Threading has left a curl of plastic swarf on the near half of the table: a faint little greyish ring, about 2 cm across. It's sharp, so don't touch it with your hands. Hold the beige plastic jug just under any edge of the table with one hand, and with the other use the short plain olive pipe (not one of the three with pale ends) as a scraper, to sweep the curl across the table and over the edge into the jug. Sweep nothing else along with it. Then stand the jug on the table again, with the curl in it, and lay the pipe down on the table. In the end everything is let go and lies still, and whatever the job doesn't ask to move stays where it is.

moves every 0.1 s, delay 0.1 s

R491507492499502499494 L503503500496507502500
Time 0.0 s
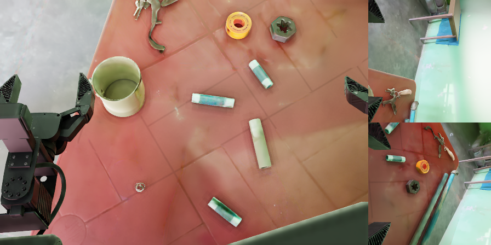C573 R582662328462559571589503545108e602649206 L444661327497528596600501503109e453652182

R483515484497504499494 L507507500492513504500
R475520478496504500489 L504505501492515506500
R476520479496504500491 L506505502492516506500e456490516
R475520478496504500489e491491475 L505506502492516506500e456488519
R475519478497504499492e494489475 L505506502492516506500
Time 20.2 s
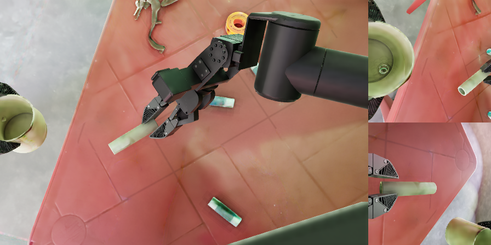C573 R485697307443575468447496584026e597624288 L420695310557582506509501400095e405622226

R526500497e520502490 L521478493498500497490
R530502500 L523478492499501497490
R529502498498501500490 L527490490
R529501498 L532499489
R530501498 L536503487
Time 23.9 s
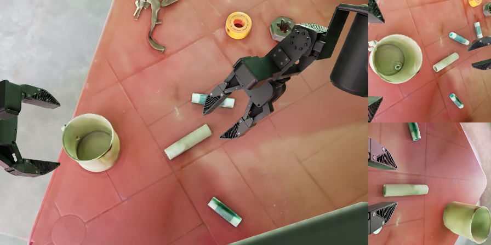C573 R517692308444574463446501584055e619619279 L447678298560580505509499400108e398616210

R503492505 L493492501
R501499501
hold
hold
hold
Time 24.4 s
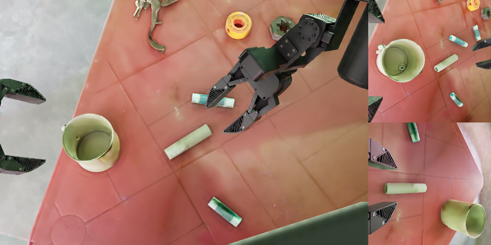C573 R518688309443574464447500585055e621616280 L444674298560580506510500400108e397612209

hold
hold
hold
hold
hold
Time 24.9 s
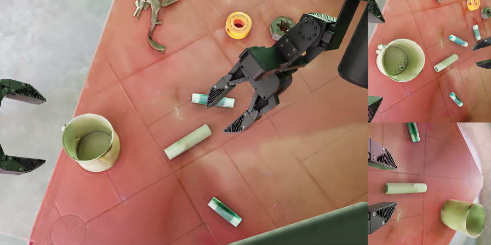C573 R518688309443574464447500585055e621616280 L444674298560580505509500400108e397612209

hold
hold
hold
hold
hold
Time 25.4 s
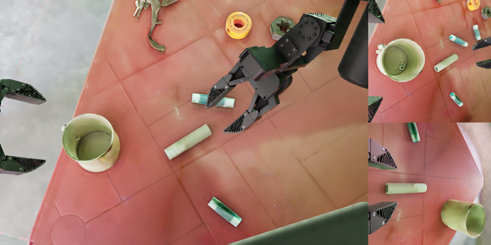C573 R518688309443574464447500585055e621616280 L444674298560580505509500400108e397612209

done
